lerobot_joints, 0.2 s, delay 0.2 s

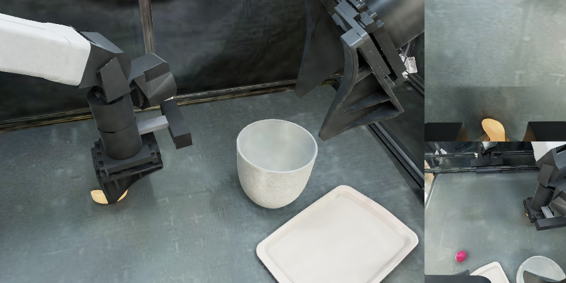R joints -1 69 72 -42 0 0, 21 -144 268, 6 78 -63, 100 -6 1, 74. L joints 22 130 99 -55 1 20, 186 108 19, 1 -8 -100, -100 -9 0, 21. Camera -300 51 537, 73 -18 -66, -24 -97 0
{"right_j1.pos": -0.9, "right_j2.pos": 68.7, "right_j3.pos": 71.6, "right_j4.pos": -41.8, "right_j5.pos": 0.4, "right_j6.pos": -0.1, "right_grip.pos": 100, "left_j1.pos": 22.3, "left_j2.pos": 129.8, "left_j3.pos": 99.4, "left_j4.pos": -55.4, "left_j5.pos": 1.2, "left_j6.pos": 20.0, "left_grip.pos": 28}

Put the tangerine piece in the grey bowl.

{"right_j1.pos": -0.8, "right_j2.pos": 63.7, "right_j3.pos": 72.5, "right_j4.pos": -50.0, "right_j5.pos": 0.5, "right_j6.pos": -0.2, "right_grip.pos": 100, "left_j1.pos": 21.8, "left_j2.pos": 119.3, "left_j3.pos": 101.9, "left_j4.pos": -55.5, "left_j5.pos": 6.4, "left_j6.pos": 19.5, "left_grip.pos": 23}
